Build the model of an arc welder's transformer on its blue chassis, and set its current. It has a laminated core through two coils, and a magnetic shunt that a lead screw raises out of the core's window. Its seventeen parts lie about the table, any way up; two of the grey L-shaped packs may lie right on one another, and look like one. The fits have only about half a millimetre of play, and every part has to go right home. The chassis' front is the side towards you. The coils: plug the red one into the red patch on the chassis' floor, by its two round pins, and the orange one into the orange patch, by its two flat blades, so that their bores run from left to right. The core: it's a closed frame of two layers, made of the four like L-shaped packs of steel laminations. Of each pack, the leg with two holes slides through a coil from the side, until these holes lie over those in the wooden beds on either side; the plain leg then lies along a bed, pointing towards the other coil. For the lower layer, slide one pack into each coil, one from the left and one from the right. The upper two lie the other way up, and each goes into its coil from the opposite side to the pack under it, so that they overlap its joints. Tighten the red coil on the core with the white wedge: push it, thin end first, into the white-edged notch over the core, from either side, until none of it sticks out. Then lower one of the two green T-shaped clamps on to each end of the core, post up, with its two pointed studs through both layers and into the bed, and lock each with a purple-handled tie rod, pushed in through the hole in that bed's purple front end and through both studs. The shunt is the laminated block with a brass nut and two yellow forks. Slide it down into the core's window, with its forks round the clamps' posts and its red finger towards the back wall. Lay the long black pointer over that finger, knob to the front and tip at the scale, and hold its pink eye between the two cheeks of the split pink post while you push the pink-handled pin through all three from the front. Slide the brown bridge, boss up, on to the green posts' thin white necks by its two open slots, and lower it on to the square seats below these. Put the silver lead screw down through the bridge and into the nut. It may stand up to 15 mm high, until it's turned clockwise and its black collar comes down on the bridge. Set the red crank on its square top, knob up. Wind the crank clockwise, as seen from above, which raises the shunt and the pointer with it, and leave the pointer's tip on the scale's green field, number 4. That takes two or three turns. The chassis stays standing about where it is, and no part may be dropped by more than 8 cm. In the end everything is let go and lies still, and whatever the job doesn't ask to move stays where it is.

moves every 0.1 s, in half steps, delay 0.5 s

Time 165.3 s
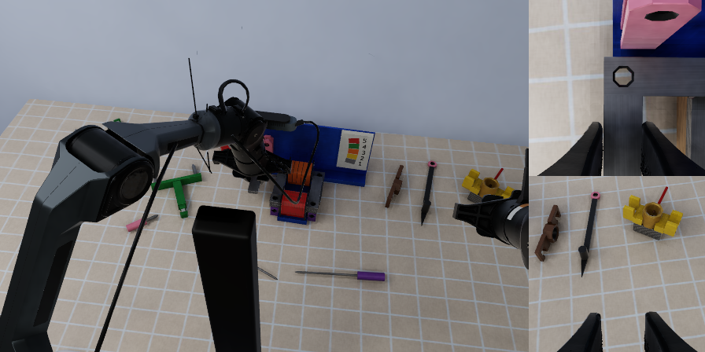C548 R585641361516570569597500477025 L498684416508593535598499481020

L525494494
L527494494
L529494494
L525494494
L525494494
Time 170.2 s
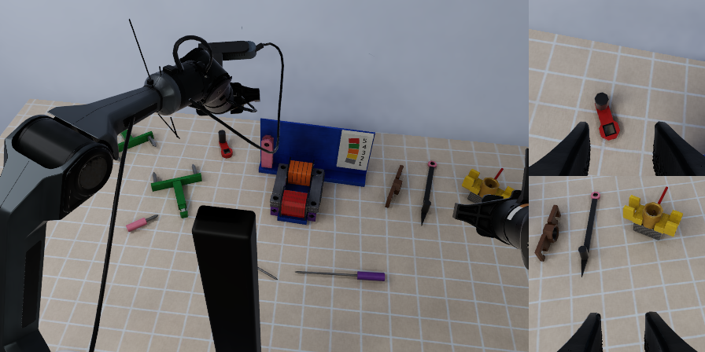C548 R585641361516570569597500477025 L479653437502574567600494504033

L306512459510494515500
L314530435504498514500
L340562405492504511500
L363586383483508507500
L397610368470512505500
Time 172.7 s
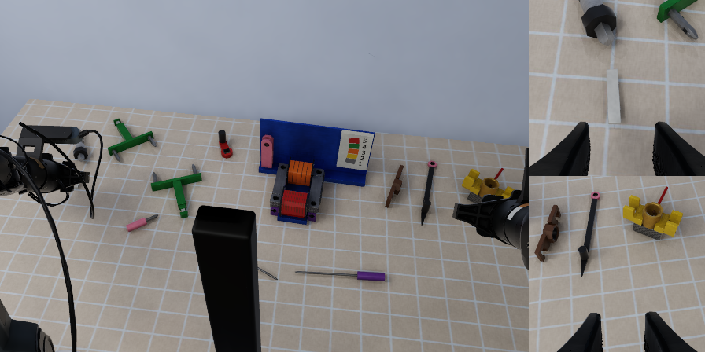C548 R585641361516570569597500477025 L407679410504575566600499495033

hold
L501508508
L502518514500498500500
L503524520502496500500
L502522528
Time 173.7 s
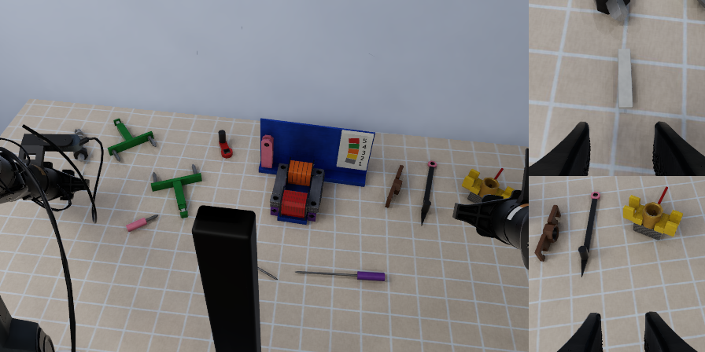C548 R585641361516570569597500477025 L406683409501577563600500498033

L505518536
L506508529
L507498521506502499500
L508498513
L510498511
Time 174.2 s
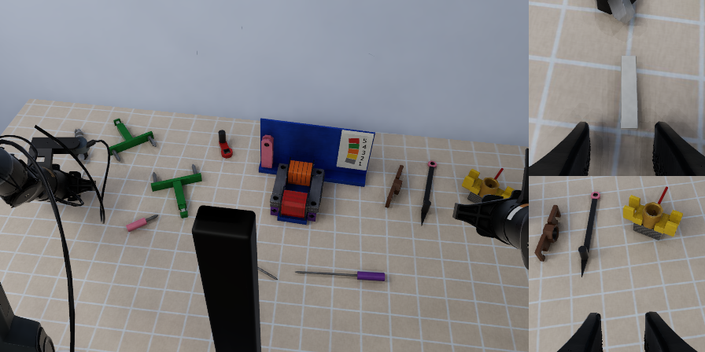C548 R585641361516570569597500477025 L405690414499578563600500501033

L509498509
L509500509
L509498509
L507498505
L505500503
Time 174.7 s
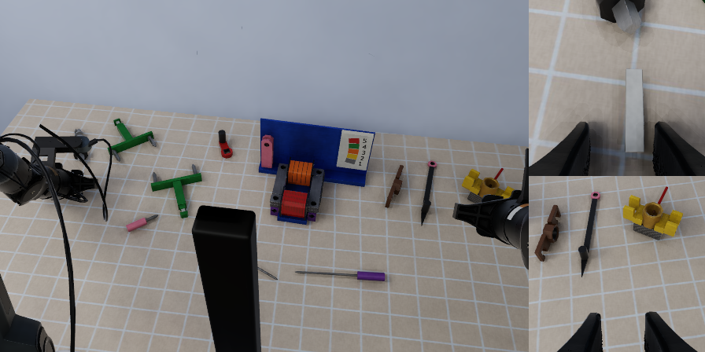C548 R585641361516570569597500477025 L405692417499577564600500502033

L505500503
L503498504
hold
hold
hold
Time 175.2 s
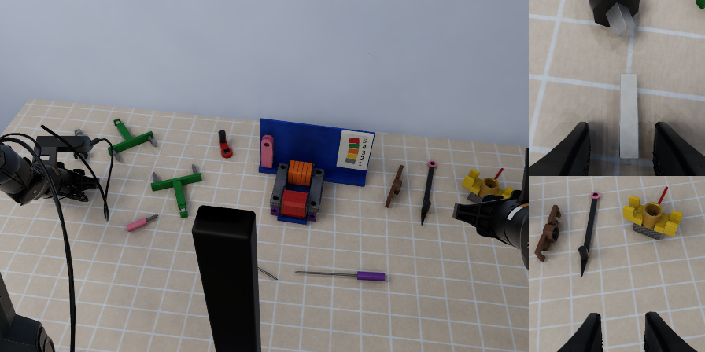C548 R585641361516570569597500477025 L406692418500577564600500501033

L500500500500500502466
L500500500500500502466
L498500498500500500481
L498500498500498500491
L498500498500498500491
L498500498500500500491
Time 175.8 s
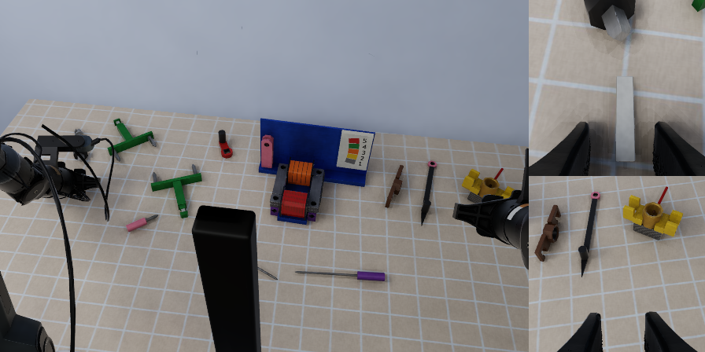C548 R585641361516570569597500477025 L406692418500576565600500500026

hold
hold
hold
hold
L502486500
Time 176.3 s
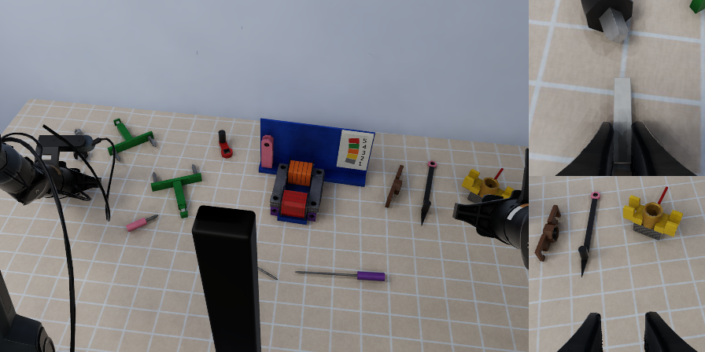C548 R585641361516570569597500477025 L406692418500576565600500500009

L500472500
L500458502
L497446507504500501491
L489418536514502514491
L482392566524504527491
L478384584519508548491
L485388589513512561491
L496420565502510556491
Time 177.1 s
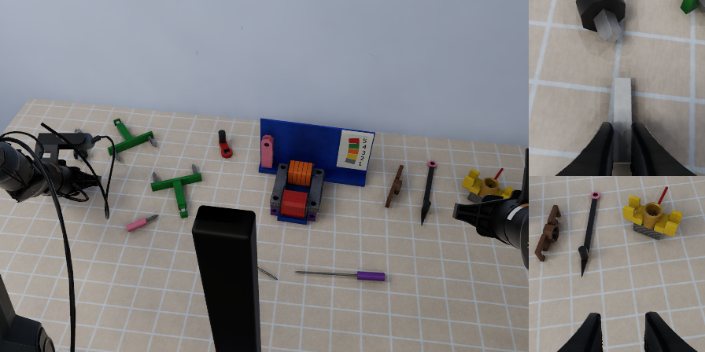C548 R585641361516570569597500477025 L407689417501577564600499499009

L510452537490512542491
L528476522477516536491
L568502508460530530491
L605522496449544524491
L636536479445556510491
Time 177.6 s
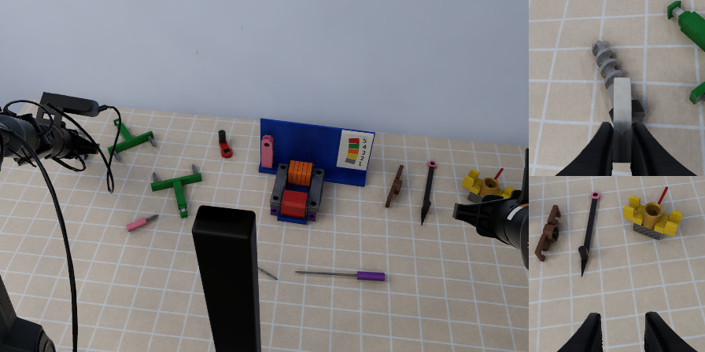C548 R585641361516570569597500477025 L405673429490569571598519496009

L651538467446564502491
L661532457452570493491
L667526452457574486491
L668516448466576479491
L669508444470578474491
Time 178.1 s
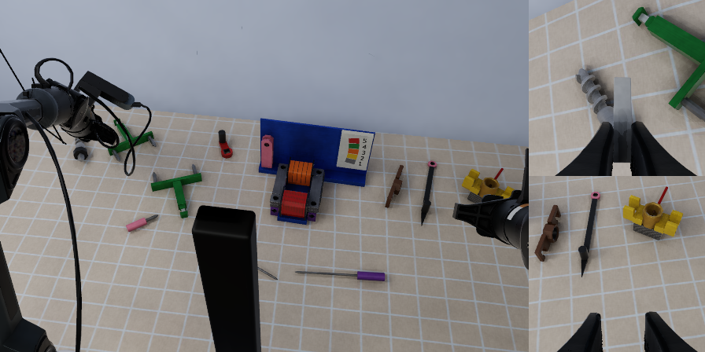C548 R585641361516570569597500477025 L416670434483579560585542469009

L669498438477578467491
L670492434480580465491
L667482430488580459491
L665476426491582455491
L648476425495576454491
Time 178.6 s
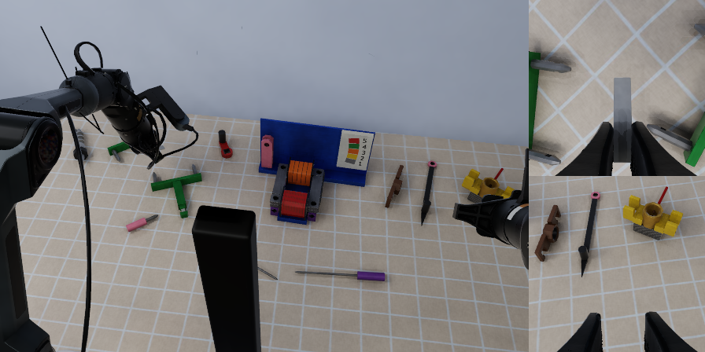C548 R585641361516570569597500477025 L448676426512593533559520422009

L637478427499570454491
L598498443499550464491
L568514457498536474491
L545522475498518484491
L536524484498510490491
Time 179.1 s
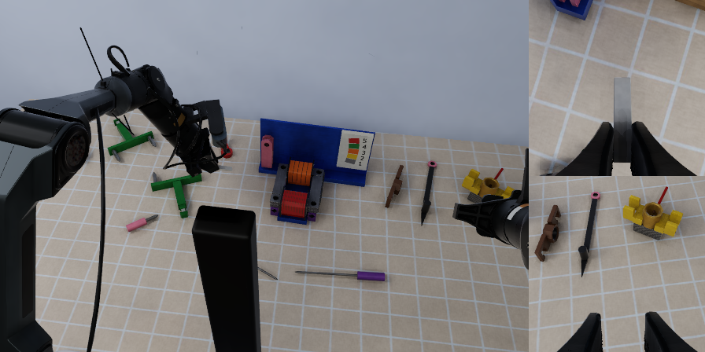C548 R585641361516570569597500477025 L481676413547588507512501401009

L526512488499504494491
L517504493
L510498497
L508496497
L508496497
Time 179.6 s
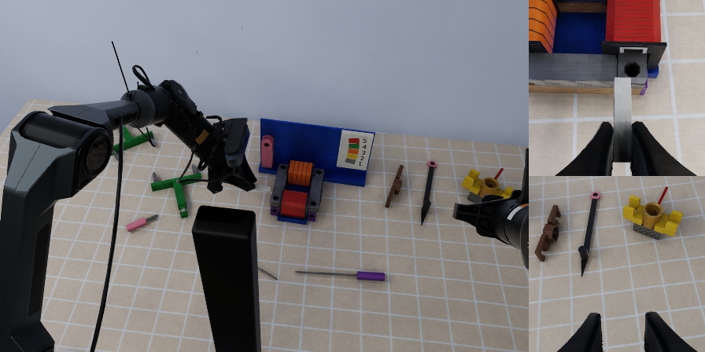C548 R585641361516570569597500477025 L497678405562577490483501401009

L508496497
L506496497
L504498497
hold
hold
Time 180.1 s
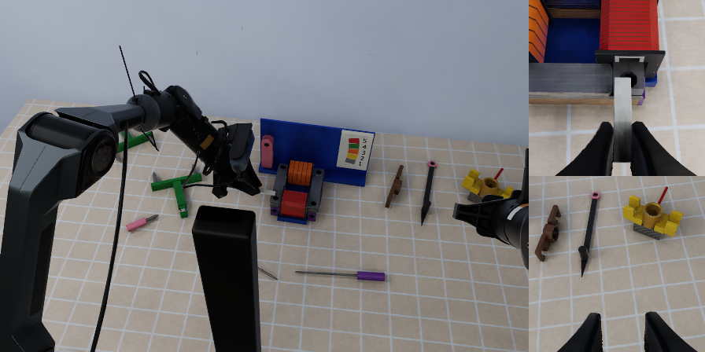C548 R585641361516570569597500477025 L499680404563577490483501402009

hold
hold
L503502495
L507506493500500502491
L511508492
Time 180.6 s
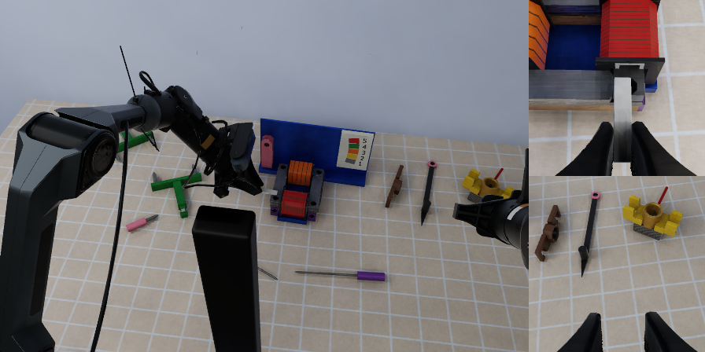C548 R585641361516570569597500477025 L500679404564576490483501402010

L514508496501500504491
L514508500
L512508502
L511504504
L510500502
L509498505
L509500505
L509500503
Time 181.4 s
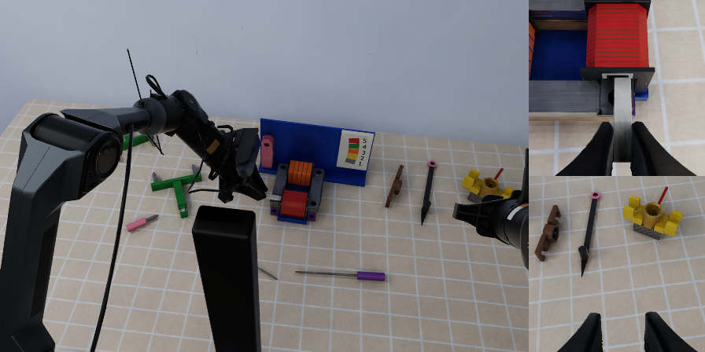C548 R585641361516570569597500477025 L502681402563577488482500402009

L509500503
L507500503
L507500503
L499498504502500498491
L491496507
L493496507
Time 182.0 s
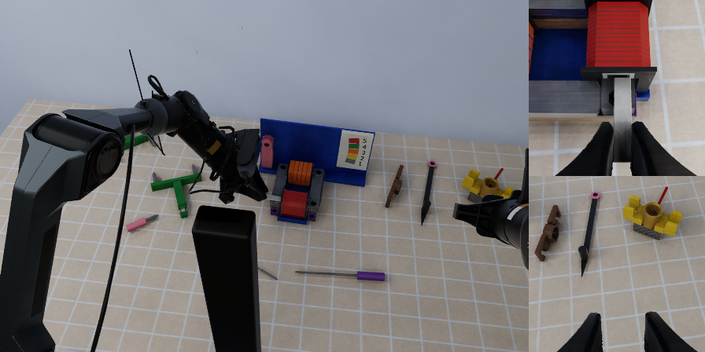C548 R585641361516570569597500477025 L502681402563577488481500402009

L493496505
L494496503
L494496503
L496498503
L496496503
L496498503
L496498503
L496498503
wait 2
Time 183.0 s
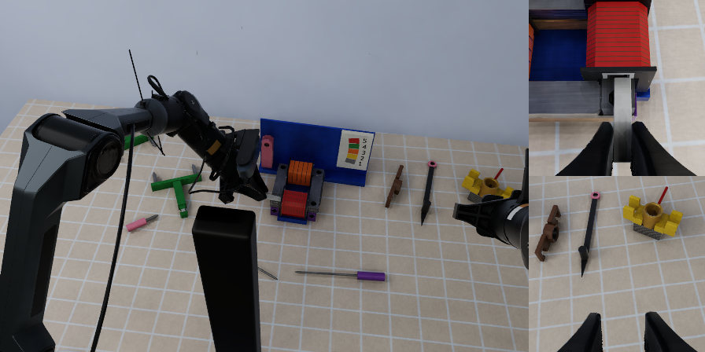C548 R585641361516570569597500477025 L502681402563577488481501402009

hold
hold
L510500498500498498491
L522500501
L526500500
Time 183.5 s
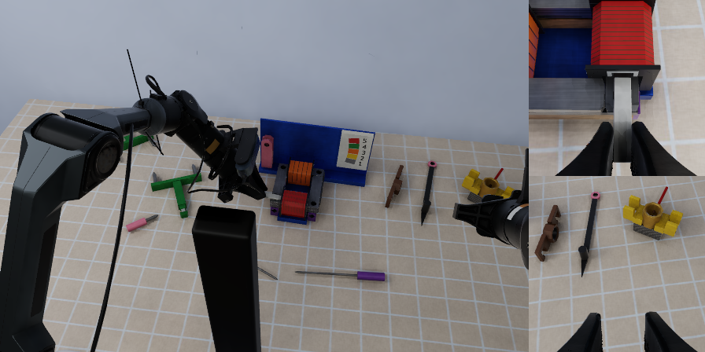C548 R585641361516570569597500477025 L501681402563576489482501402009

L528502500
L528502500
L528502500
L528502500
L530502499
L520502501
L510502500
L506502501
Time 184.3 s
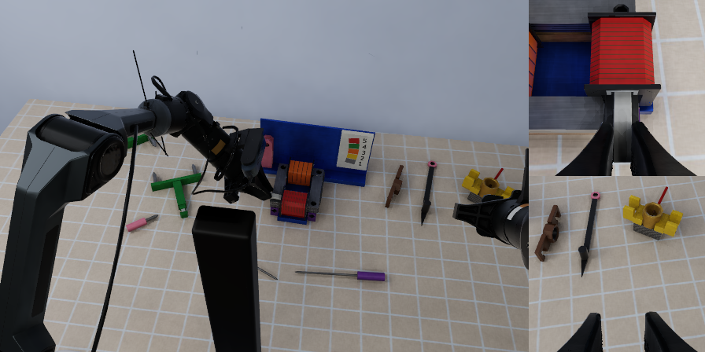C548 R585641361516570569597500477025 L505681402564576489481501402009

L507502503
L507502503
L507502503
L506502501
L504502501
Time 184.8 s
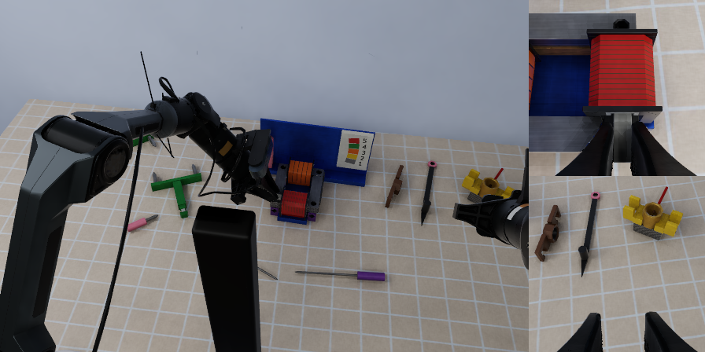C548 R585641361516570569597500477025 L507681401564576489482501402009

hold
hold
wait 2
L500500500500500500515
L500500500500502500515
L500500500500502500511
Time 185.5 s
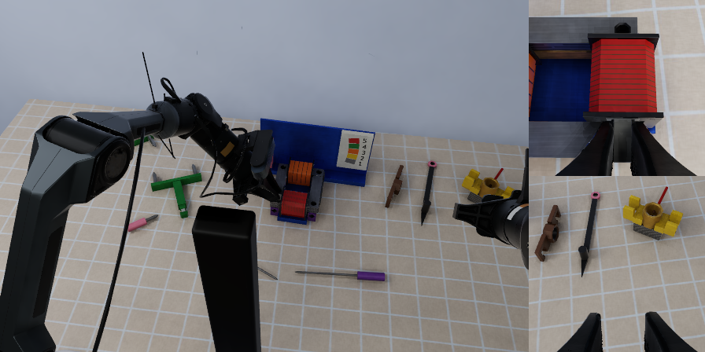C548 R585641361516570569597500477025 L508681401564576489482501402009

hold
L488476500
L476452502
L474430500495494507500
L472414502490486514500
L481432495480466529500
L486454486472450543500
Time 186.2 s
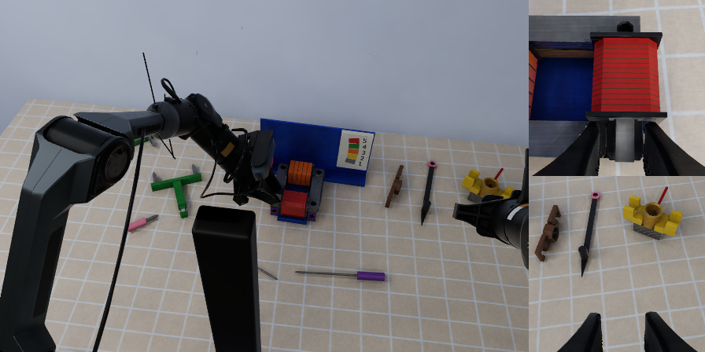C548 R585641361516570569597500477025 L508682401564576490483501402023

L493478483471434549500
L499488482473426551500
L502492490483418545500
L504490497492414542500
L507490505501410534500
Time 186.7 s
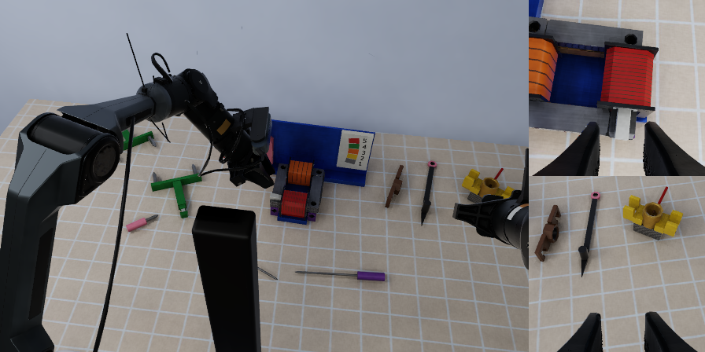C548 R585641361516570569597500477025 L505670402558581491496492400023

L512486510508406529500
L518488513517404520500
L525490518524404511500
L529506520527414502500
L531518520530424495500
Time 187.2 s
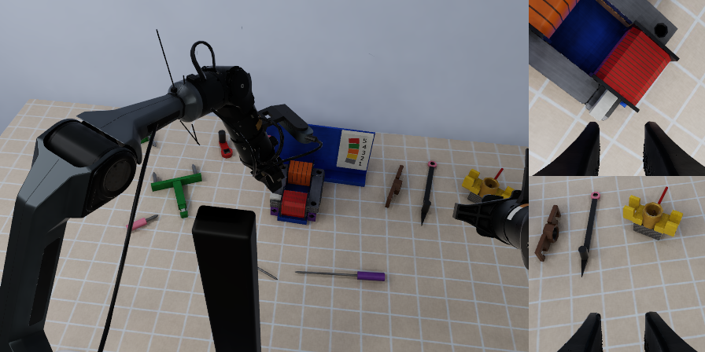C548 R585641361516570569597500477025 L506670399530595501552485416023

L523536517523450494500
L512552512516470496500
L502540510508490499500
L498520510506496501500
L499502508
